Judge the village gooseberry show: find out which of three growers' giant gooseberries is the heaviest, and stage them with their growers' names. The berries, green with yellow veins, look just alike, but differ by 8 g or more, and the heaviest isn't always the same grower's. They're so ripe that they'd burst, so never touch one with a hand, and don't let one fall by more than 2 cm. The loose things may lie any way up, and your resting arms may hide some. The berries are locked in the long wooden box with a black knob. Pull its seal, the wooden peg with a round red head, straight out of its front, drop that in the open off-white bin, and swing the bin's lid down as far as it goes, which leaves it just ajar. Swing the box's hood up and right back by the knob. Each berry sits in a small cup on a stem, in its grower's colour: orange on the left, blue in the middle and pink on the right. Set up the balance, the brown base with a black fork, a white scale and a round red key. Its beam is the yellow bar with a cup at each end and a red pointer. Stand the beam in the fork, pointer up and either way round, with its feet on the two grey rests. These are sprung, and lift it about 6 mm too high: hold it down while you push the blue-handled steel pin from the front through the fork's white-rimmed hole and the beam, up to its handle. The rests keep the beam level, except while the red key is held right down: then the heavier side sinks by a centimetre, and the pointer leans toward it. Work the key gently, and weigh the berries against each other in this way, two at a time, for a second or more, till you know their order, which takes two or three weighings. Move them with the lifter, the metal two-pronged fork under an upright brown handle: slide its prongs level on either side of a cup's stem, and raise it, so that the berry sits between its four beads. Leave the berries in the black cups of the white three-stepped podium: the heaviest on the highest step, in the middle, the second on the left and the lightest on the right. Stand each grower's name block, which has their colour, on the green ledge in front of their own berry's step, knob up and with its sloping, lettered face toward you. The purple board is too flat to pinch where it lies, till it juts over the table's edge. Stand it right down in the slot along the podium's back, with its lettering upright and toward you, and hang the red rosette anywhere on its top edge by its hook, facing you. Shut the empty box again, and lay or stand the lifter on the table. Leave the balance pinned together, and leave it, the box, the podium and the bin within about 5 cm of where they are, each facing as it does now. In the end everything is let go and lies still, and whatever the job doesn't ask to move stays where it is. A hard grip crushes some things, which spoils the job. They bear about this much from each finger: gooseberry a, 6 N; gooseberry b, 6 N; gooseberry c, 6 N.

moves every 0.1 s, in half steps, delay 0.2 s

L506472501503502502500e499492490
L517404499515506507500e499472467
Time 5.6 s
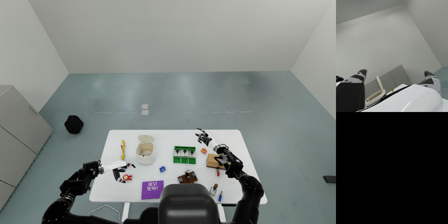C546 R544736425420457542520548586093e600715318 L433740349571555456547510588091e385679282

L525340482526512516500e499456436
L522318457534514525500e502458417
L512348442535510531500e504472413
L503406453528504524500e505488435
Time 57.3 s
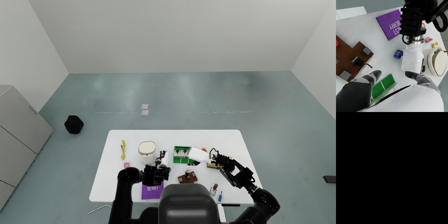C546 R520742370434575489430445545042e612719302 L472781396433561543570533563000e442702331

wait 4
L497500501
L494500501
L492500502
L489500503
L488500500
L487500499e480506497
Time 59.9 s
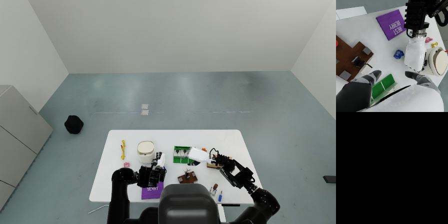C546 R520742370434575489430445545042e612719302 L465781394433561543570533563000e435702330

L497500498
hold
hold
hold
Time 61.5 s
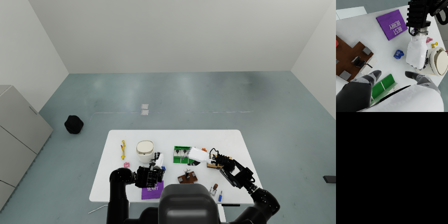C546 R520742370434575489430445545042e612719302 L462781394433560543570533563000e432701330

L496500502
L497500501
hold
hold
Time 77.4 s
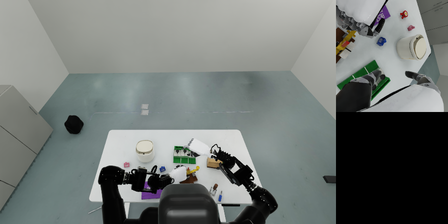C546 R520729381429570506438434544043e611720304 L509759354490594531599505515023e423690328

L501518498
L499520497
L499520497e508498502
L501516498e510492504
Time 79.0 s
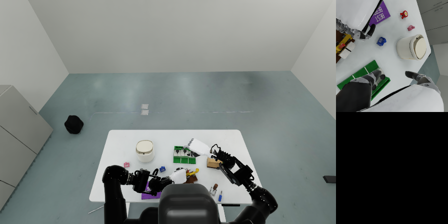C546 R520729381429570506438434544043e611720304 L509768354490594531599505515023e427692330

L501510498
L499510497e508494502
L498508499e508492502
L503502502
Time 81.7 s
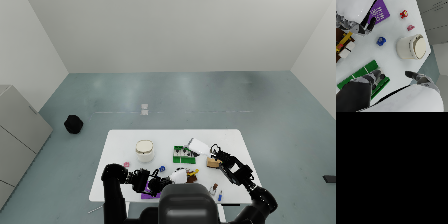C546 R520729381429570506438434544043e611720304 L510763351491594532599505515031e427688330

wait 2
R500494496496500502500
R500486493494502506500
R499474483487502513500
R496468472481502519500
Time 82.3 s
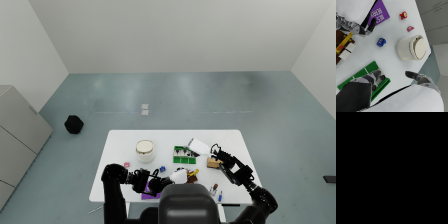C546 R520728381428569505440434546043e611720304 L510763351490594532599505515031e427687330

R497472470477504521500
R499478467475504522500
R501484468472506523500
R501486468472506523500
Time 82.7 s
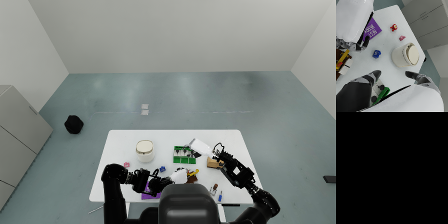C546 R520722375417556497453434559043e613721300 L510763351490594532599505515031e427687330

R501490468472504523500
R504492470472504523500
R505496473472506523500
R505496473473506521500
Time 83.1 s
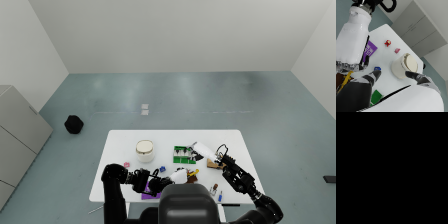C546 R520719370408539490467441574043e615724294 L510763352490594532599505515031e427687330

R505498473473506521500
R507498474472506523500
R508500475470506522500
R510502476470506522500
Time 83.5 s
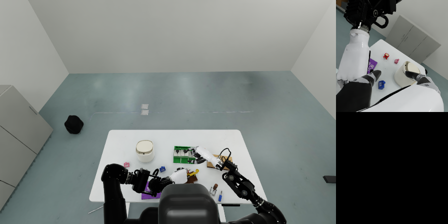C546 R522718365403521488480454586043e616726288 L510763352490594532599505515031e427687330

R510502476471506520496
R509504477471506520500
R509506477470506522500
R509508477470506522500
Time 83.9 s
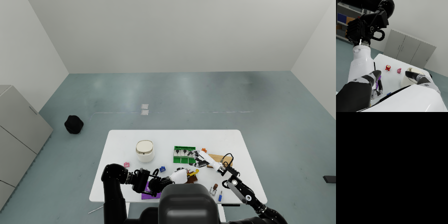C546 R524718361400502491490471595043e617727281 L510763352490594532599505515031e427687330

R509510477471506520500
R510510476471504520500
R512512477470504522500
R511512478470506522500
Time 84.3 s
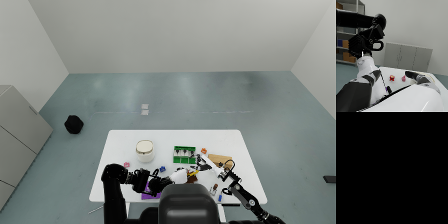C546 R526720357401484496497492600043e618727274 L510763352490594532599505515031e427687330

R509514477469506521500
R509514477471504520500
R509516477471504520500
R511514478470506522500
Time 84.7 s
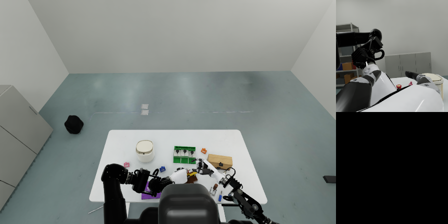C546 R529723353405469505501514599043e618726266 L510763352490594532599505515031e427687330

R509516477470506522500
R509518477470504522500
R509516477470504522500
R507516476470504522500
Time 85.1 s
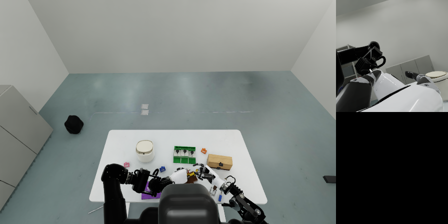C546 R531726350411458516501533594043e618725261 L510763352490594532599505515031e427687330

R506518478470504522500
R508518479472504523500
R504510486483502513500
R501508487487502511500
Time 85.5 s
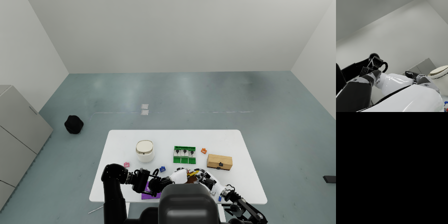C546 R533731346421448531496555583043e618723254 L510763352490594532599505515031e427687330

R502508485484504514500
R502510485483504516500
R499504490489500510500e503490495
R499502490490500508495e504490498
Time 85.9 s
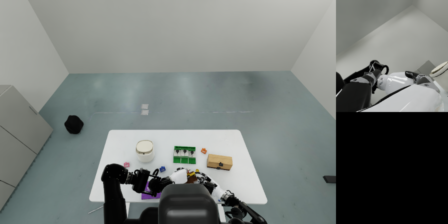C546 R534733343426445539493564577043e617722251 L510763352490594532599505515031e427687330

R502504489487502511495
R501508487485502512500
R501508487487502513500
R499502490493500507500
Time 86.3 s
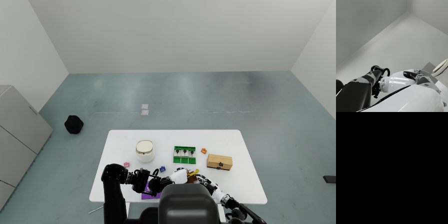C546 R535734342431444545490569571038e617721249 L510763352490594532599505515031e427687330

R499500497
hold
hold
hold
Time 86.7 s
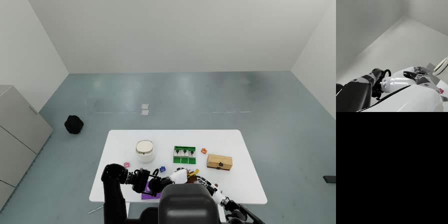C546 R535735341433443547488571569038e617720248 L510763352490594532599505515031e427687330

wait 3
R501506491488502512500
R505514484475504522500
R505520480471506524500
R505518480473506525500
R507518481473506525500
R507518481473506525500
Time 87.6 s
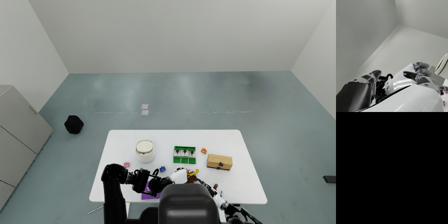C546 R536738338443442558479579557038e616718245 L510763352490594532599505515031e427687330

R507518481474506527500
R506518483474508527500
R509522485473508525500
R509522485474508527500
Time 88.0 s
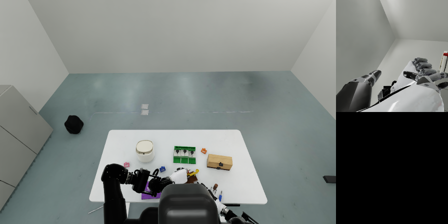C546 R538741334459445573463583542038e615716241 L510763352490594532599505515031e427687330

R509524485474508527500
R511524486473510528500
R513524487474510527500
R512524488474510527500
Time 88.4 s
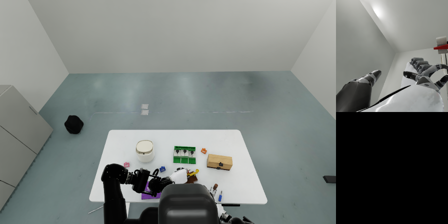C546 R540744331474453584448580529038e614715238 L510763352490594532599505515032e427687330

R512524488476510528500
R513524489476512528500
R515526491477512526500
R513524489479512527500
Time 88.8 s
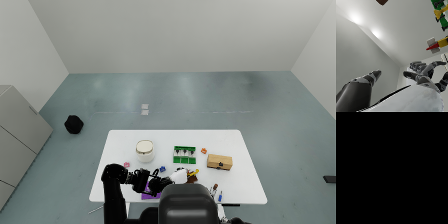C546 R542748329490465593434572520038e613714236 L510763352490594532599505515032e427687330

R515524491479514527500
R517526492478514529500
R520526491478514529500
R520528491479516527500
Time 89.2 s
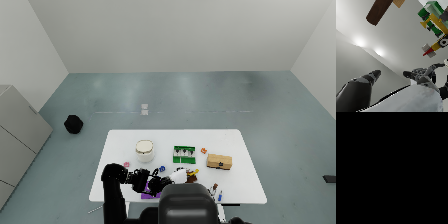C546 R546751328505478598421559517038e611714233 L510763352490594532599505515032e427687330

R520528491480516525500
R521528492479516527500
R523530493481518528500
R521532492482518526500
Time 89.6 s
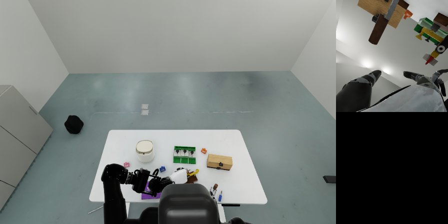C546 R549755327517493598414547518038e610714232 L510763352490594532599505515032e427687330

R524534491482520526500
R524536491482520526500
R527538491483522525500
R528540489483522525500e490506494
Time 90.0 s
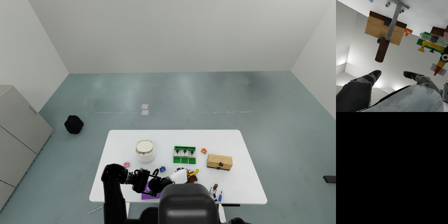C546 R555761326532513594408529527038e607715229 L510763352490594532599505515032e427687330

R527542486483522525500e490506494
R527542486483522525500
R528548485483524525500
R526548485486522519500
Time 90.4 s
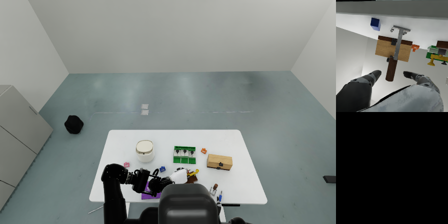C546 R562769324543531585410516540038e604716227 L510763352490594532599505515032e427687330

R516534489490514513500
R512528491492510509500
R512530491493510507500
R511528490493508507500
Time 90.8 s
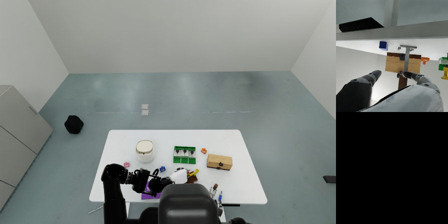C546 R566776323549542577414510549038e601718225 L510763352490594532599505515032e427687330

R509524494496506507500
R508520495497506505500e478506486
R502514497e478504486
R504514493496504502500
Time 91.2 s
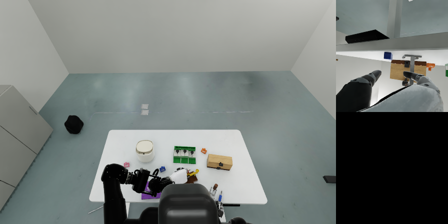C546 R568780322550546573416507553038e599719225 L510763352490594532599505515032e427687330

R504518493
R504518493496504502500
R503516495496504502500
R502512497
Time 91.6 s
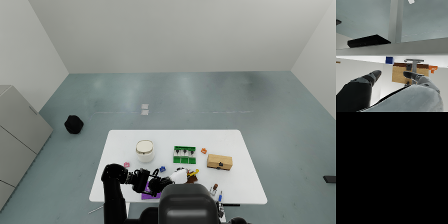C546 R569782321551548571417507555038e597720223 L510763352490594532599505515032e427687330

R499508497e488502493
R499504497e488502493
R500506496
R499506497
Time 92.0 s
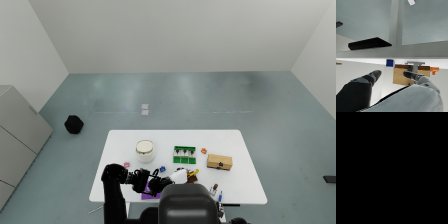C546 R570783321552549570417506556038e595721223 L510763352490594532599505515032e427687330

R499504497
R498504499
hold
hold
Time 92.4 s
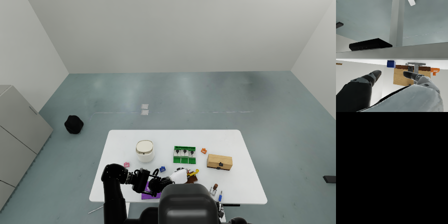C546 R570784321552549570417507556038e595721222 L510763352490594532599505515032e427687330

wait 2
R506504506
R512510512500498500500
R518514520
R524516526500496500500
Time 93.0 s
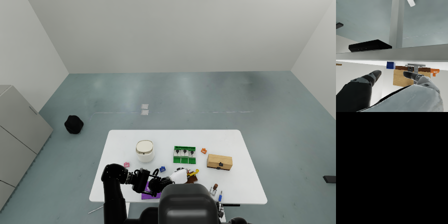C546 R570785322551550570417507556038e595722223 L510763352490594532599505515032e427687330

R518512520
R512506512e491508499
R506502506501500498465e487506494
R504502500500502500465
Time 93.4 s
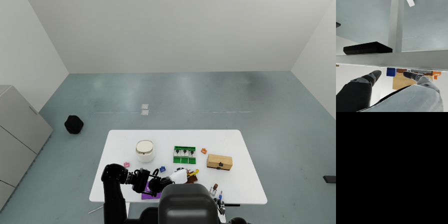C546 R573787326549550571416507554038e597724225 L510763352490594532599505515032e427687330

R502500501500500500491
R502500501500500500491
R503500499500500500491
R503492499
R501484498
R499466502
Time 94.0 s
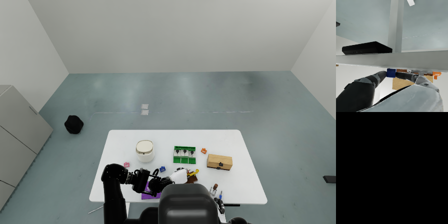C546 R574787326550550571416507554013e596723225 L510763352490594532599505515032e427687330

R499454502
R499460502e497478486
R499472502e492484486
R499482502
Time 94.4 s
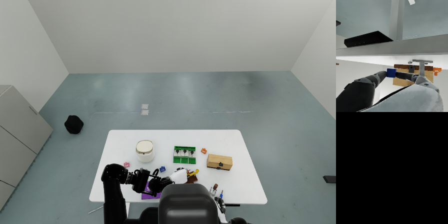C546 R574781326550550571416507554013e597720223 L510763352490594532599505515032e427687330

R498490503
R498494503
R498494503
R498494503
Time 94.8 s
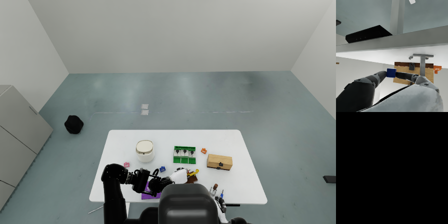C546 R574780325550550571416507554013e596719222 L510763352490594532599505515032e427687330

R498494503
R499494502
hold
hold
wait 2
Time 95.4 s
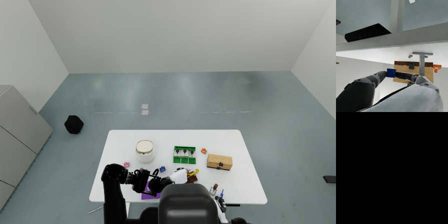C546 R574779326550549571416507554013e596719222 L510763352490594532599505515032e428688330

L510496495
L522494490500496500500
L522494490
L522496490502498501495
L525492494503496499495
L530492493503496499500e523526505
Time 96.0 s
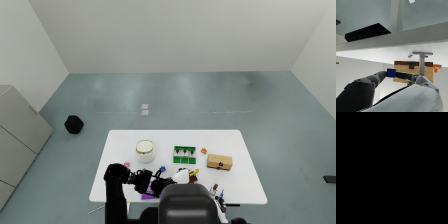C546 R574779326550549571416507554013e596719222 L513761351489594532598505518032e431689331

L530492493503494499500e523532505
L527500491
L524500491498498499500
L520496503501494498500
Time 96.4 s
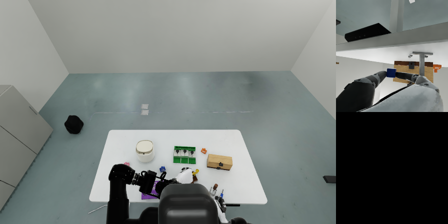C546 R574779326550549571416507554013e596718222 L518759350488593534598504522031e435692331

L516496508501494498500e510530499
L514498508499496497500e506532499
L509506505497494498500
L512502507
